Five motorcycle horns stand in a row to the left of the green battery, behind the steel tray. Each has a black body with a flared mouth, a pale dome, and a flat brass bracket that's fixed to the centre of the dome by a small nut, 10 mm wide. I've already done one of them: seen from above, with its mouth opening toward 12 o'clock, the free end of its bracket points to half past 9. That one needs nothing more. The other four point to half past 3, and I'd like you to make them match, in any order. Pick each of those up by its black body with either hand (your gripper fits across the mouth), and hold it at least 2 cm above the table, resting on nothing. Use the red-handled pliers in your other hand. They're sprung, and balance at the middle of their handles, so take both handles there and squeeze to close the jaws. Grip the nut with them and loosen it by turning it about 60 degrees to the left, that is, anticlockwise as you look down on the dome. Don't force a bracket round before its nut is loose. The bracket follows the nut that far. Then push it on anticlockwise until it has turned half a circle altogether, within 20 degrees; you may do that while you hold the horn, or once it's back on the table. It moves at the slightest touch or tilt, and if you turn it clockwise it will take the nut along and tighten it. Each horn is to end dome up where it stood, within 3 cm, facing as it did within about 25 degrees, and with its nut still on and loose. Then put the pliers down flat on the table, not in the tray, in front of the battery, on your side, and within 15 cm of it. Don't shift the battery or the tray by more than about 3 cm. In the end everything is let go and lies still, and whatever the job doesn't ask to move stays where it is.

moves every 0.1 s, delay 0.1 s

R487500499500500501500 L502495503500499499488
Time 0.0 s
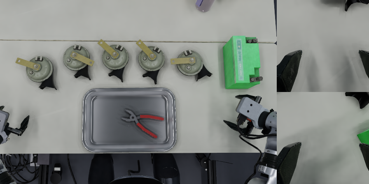C580 R573715276443575534547495588082e578679217 L402721273520565574594509466082e423686208

R475501498500499502500 L505489505501498499488
R462500498500498503500 L507485508502497499494
R457498499501498504500 L508481510503497498500
R457499498501498504500e500500494 L507482509502496498500
R457499497500498505500e500501496 L508483510503496498500
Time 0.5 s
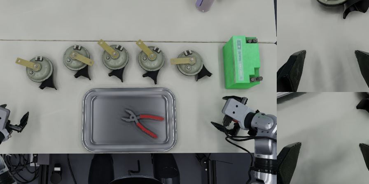C580 R561716275441574533546496589082e578680215 L404717275518564575595508470070e423686208

R456501496499498504500 L510482513503495498500
R455501496499498504500 L511482514504495497500
R455502496500498504500 L513485515503494496500
R455502495499498504500 L514488515504494496500
R455502495499498504500 L515490515504494496500
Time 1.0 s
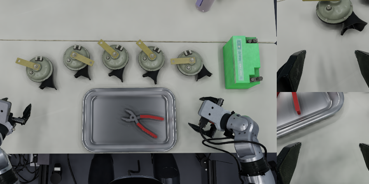C580 R543716274437570532543498590082e577682215 L408711281514561578597506478070e423686209

R455502494499498504500 L516493515503494496500
R456504493498498504500 L516495516503494496500
R456504493498498504500 L517498516503494496500
R457504493498498503500 L516499514502495497500
R461504493498498502500 L514499512502496498500
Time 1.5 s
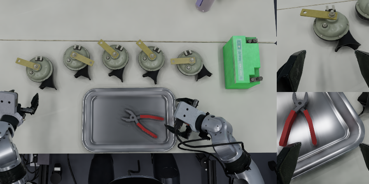C580 R524716273432566531542500591082e573688221 L414709287509556582599502488070e425690214

R467504493498498502500 L511499510502497498500
R473504493498498502500 L510499508502498498500
R481503494 L508498506
R484502495 L508499506501499499500
R485501496 L508498506
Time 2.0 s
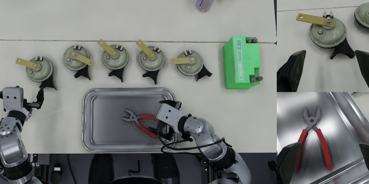C580 R513717271430565529541503591082e567694227 L417709291505555584600500494070e427693217

R484500496500497501500 L508498506501499499500
R486500496 L507498505
R487500496 L507499505501500498500
R487500497500498502500 L507498505
R487500497 L508498505502500499500
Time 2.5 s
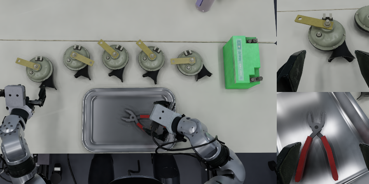C580 R508717271429565528540503592082e565696230 L418709292504554584600499496070e428694218

R490500497 L507499504
R493500498e500498504 L506498503
R495499498e502497503 L504497503
R494499497 L505497503
R495499497 L505497503
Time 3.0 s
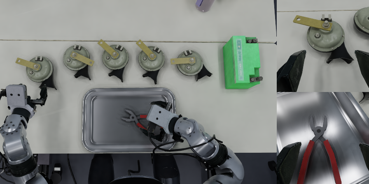C580 R506717271429564528540503592082e564696231 L419710293503554584600499497070e429695219

R496500498 L504498503
R497499499 L503499501
R498499499 L502499501
L502499501
hold
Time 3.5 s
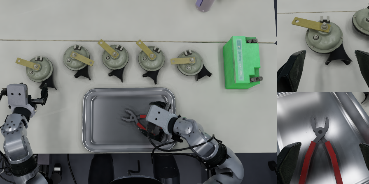C580 R505717270428564528539503592082e564696231 L420709293504553585600499496070e429695219

hold
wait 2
R498507496 L506511499497500500500
R496514493500499500500 L512521498494500500500
R497512495 L509518498494500500500
R498512499 L506517501496500501500
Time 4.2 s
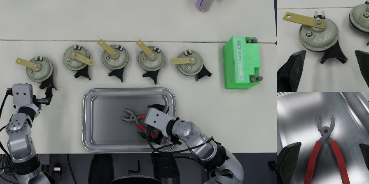C580 R504720268427563526537505593082e564697229 L423713293505556583600497496070e430696220

R500513500 L503517504497499502500
R500514499500500499500 L502518505497499502500
R500512499 L501516505497499501500
R500510499 L500514504
R501507500 L499509502
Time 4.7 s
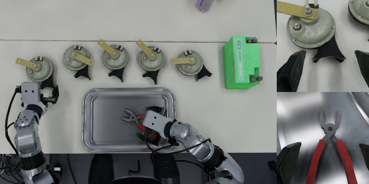C580 R503724267427563525536505593082e564697227 L426719295505559580600497495070e432698221

R501506501 L498507502
R501507501 L498506504
R501508501 L498508505
R501508501 L498508505
R501507501 L498508504
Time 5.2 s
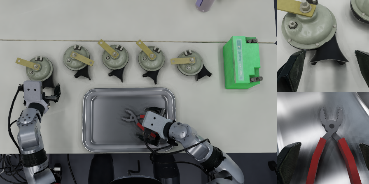C580 R503727267427563525536504593082e564698226 L426722296505560580600497496070e433698222

R501505501 L499504503
R501503501 L499502502
R501502500
R502502500
R502502501
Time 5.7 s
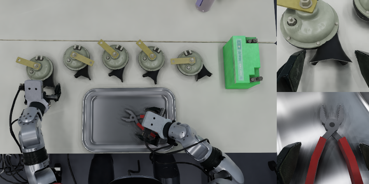C580 R503728267427564525536504593082e564698226 L426724297505560580600497496070e434698222

hold
hold
hold
hold
hold
